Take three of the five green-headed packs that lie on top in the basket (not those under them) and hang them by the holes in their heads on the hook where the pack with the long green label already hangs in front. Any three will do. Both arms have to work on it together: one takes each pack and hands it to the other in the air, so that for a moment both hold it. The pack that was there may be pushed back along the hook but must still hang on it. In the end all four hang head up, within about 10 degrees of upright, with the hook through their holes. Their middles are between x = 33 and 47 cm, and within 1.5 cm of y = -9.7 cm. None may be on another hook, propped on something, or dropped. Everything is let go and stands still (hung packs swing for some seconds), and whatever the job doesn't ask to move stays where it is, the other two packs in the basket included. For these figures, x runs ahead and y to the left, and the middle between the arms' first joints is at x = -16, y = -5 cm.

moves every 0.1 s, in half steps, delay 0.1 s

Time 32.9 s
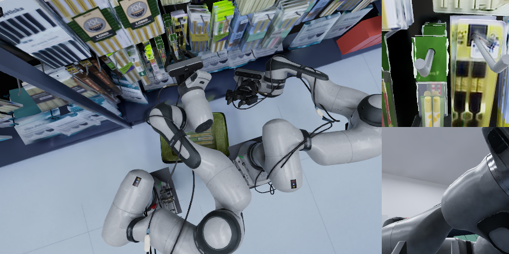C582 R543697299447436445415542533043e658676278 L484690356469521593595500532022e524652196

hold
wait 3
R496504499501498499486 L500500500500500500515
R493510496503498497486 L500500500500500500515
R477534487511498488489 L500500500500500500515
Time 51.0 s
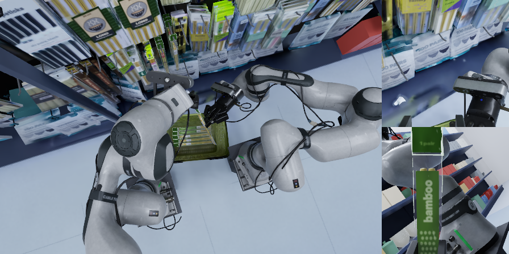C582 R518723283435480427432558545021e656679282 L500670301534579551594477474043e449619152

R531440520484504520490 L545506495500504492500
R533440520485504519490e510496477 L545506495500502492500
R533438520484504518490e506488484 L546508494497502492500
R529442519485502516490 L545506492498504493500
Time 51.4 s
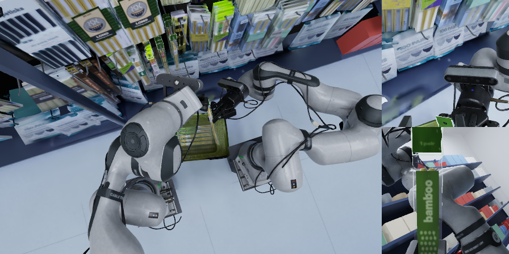C582 R524712286436464432426554540021e658680278 L508671300539577550592472473043e447617154

R531444520485502519490 L544506497500504492500
R533438520484504520490 L546506494498504490500
R532442521482504519490e505496483 L544508494497504492500e503490514
R526454516486504515490e502484491 L544506494498502493500e506490514
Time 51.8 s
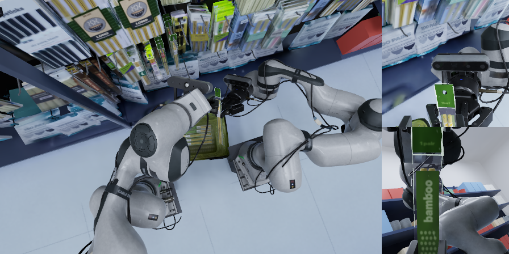C582 R532699290442447438419548535021e659679275 L518672298545576547589465470043e445615157

R517464511491502510490 L541504497500502492500
R512472508492502509490 L539506496498502493500
R512474508493502507490 L530506497500502494500
R512480508495502506490e500492497 L523502499500502497500
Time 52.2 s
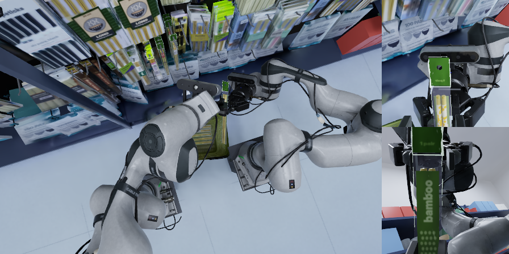C582 R534693291445440442417545533021e659678274 L525673297549574546587461469042e445613159

R509484508497502506490e499490501 L521502498500502497500
R506486505497502506490 L517502499498502496500
R506488505 L516502501
R507488507496502504490 L516502501
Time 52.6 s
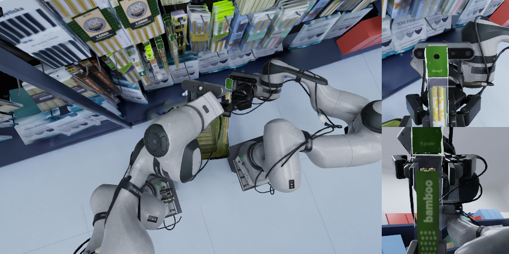C582 R536691292447438443416543532021e659677273 L528673296551573545586460468043e445612161

R507486507496502504490 L517502499500502497500
R504490504e499492501 L514502499
R500494503e499492504 L507502501
hold
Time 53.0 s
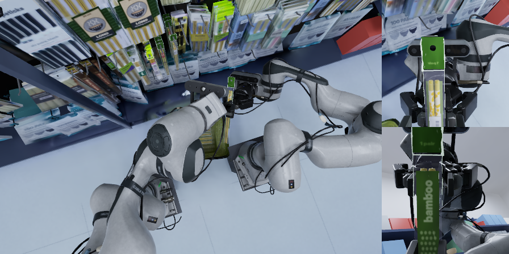C582 R537689292447436444415542532021e659677273 L530674296552573545585459468043e444612162

hold
hold
hold
hold
hold
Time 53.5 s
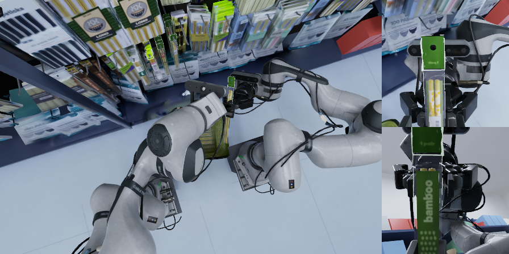C582 R537689292447436444415542532021e659676273 L530674296552573545585459468043e445611164

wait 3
L509516511
L518528519
L524532522
L515514511
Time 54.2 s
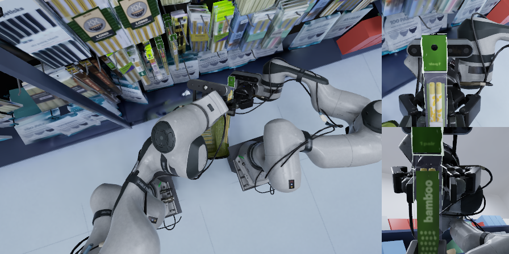C582 R537689292447436444415542532021e659676273 L533678299552573544585459468043e446609167

L509508505
L507512507
L510516509501498499500
L510512509
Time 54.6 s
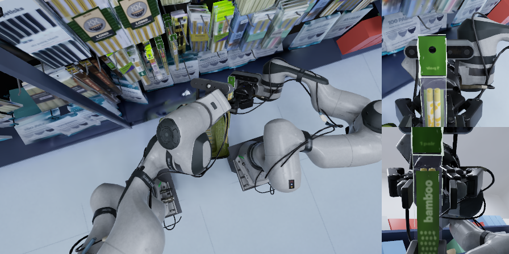C582 R537689292447436444415542532021e659676273 L535681301552572545585458468043e447606172

L509508505
L506510505
L507510507
L506508505
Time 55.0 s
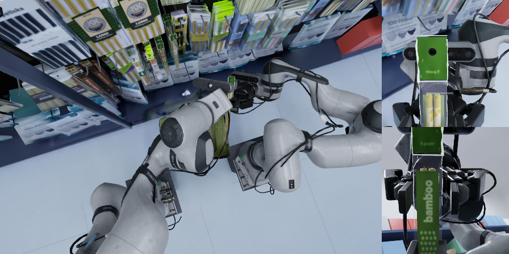C582 R536689292447436444415542532021e659676273 L536683302552572545585458468043e448605176

L506502503500500500460
L501500501500500500460
L500500500500500500461
L500500500500500500472
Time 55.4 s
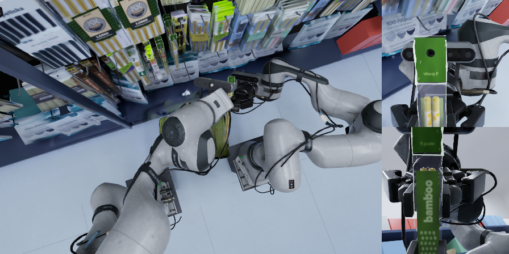C582 R537689292447436444415542532021e659676273 L537683302552572545585458468022e449604177

L500500500500500500479
L500500500500500500479
L500500500500500500479
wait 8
R500502500500500500522
R500502500500500500522
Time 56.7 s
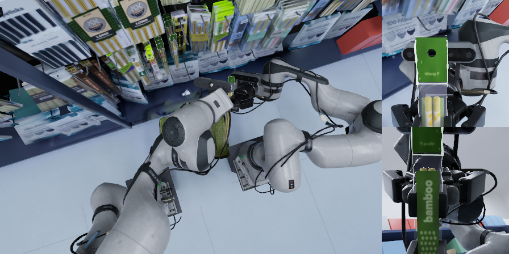C582 R536689293447436444415542532021e659676273 L537683302552572545585458468022e449604177

R501502501500500500522
R503500500500500500513
R504500501
R504500501
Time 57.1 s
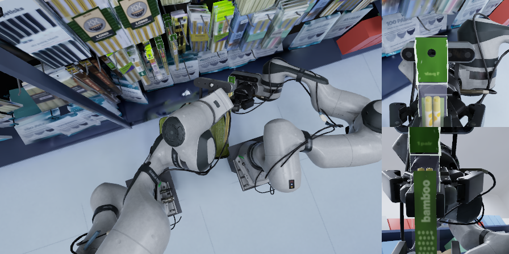C582 R536689293447436445415542533043e659676273 L537683302552572545585458468022e448605175

R504502501 L477480492500496503490
R503502500 L454462488502492504490
R503504500 L441452478502490507490
R516520515 L442478501505482513490
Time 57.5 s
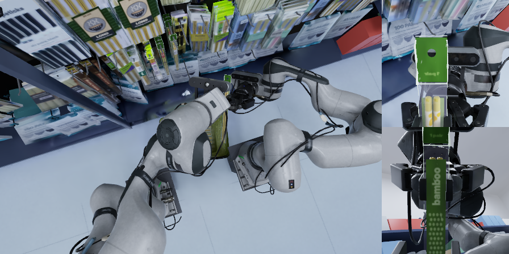C582 R537690293447436445415542533043e659676273 L530677300549572549587460471022e450608169

R531538531 L439500531508472518490
R527532530e494506524 L438514549511468521490
R512516514e492502523 L442510545509470519490
R499504501 L444508543509470519490
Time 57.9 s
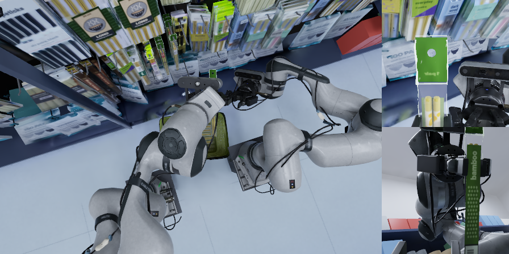C582 R541695297447436444415542532043e659677275 L518677308529574561595473488022e460614161

R505506507 L441508546509468519490
R510508509 L444510546511468521490
R507508507 L444510543511468521490
R503504503 L442508545509468519490
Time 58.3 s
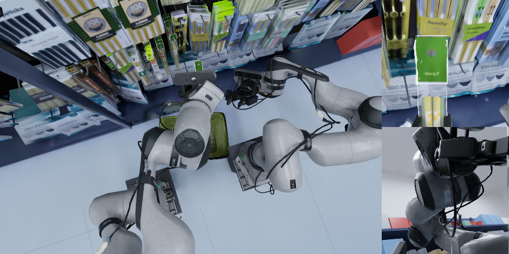C582 R543696299447436445416542533043e658677276 L504679319501571571599488511022e477619161

L445508545509470519490
Re496496510 L466506528505482513490
Re496496510 L474506522505486510490
L474506519505486507490
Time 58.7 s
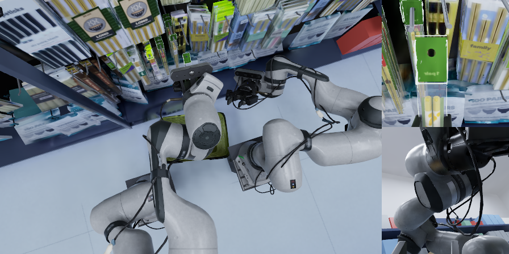C582 R543697299447436444415542533043e658677277 L498680325487568573597495522022e490624163

L467510527505484510490
L477508525503488508490
L484504515503492506490
L488506510502494504490
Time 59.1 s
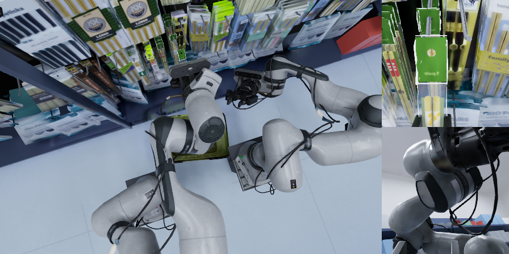C582 R542697299447436445415542533043e658677277 L493682329478565573595499530022e495626167

L491508510
L491508513
L492508514
L493510513
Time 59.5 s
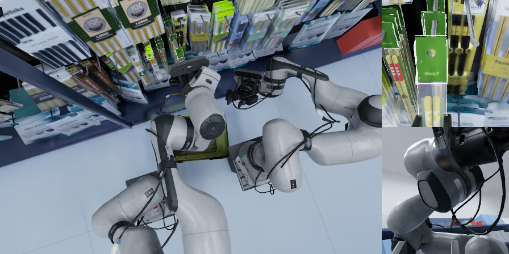C582 R543696299447436445415542533043e658676277 L492683332476565573595499531022e497626169

L493508513
L493506507
L497504503
L497502500
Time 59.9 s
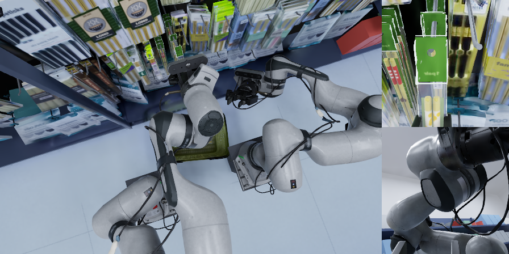C582 R543696299447436445415542533043e658676277 L491684333476565573595500531022e498626171

hold
hold
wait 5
L497504506
L495506509
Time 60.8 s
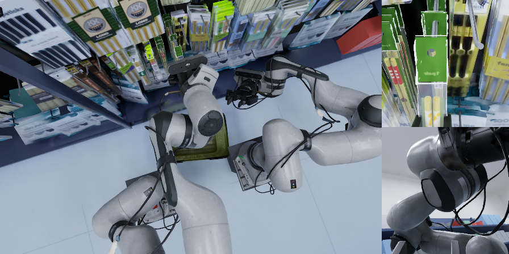C582 R543696299447436445415542533043e658676277 L491684333476564573595500531022e498625172

L495508514
L496508516
L498510517503500500490
L496510516
